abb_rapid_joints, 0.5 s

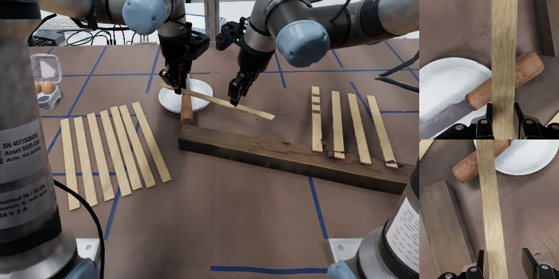R joints 105 -82 118 -138 -80 -42, 468 -67 133, 14 22 -97, 84 -54 0, 46. L joints -104 -112 -98 -60 90 105, 552 100 104, -1 -1 -100, -88 48 0, 24. Camera -149 -14 601, 70 3 -71, 2 -100 -3
T_ROB_R: MoveAbsJ [104.9,-82.4,117.6,-137.5,-80.5,-41.5], vmax, fine, tool0;
T_ROB_R: g_MoveTo 45.6;
T_ROB_L: MoveAbsJ [-103.8,-112.2,-98.0,-59.5,89.6,104.9], vmax, fine, tool0;
T_ROB_L: g_MoveTo 23.5;

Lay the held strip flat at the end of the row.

T_ROB_R: MoveAbsJ [95.2,-97.4,132.6,-142.6,-87.6,-10.7], vmax, fine, tool0;
T_ROB_L: MoveAbsJ [-88.6,-101.7,-112.7,-55.3,89.7,133.0], vmax, fine, tool0;
T_ROB_L: g_MoveTo 0.2;
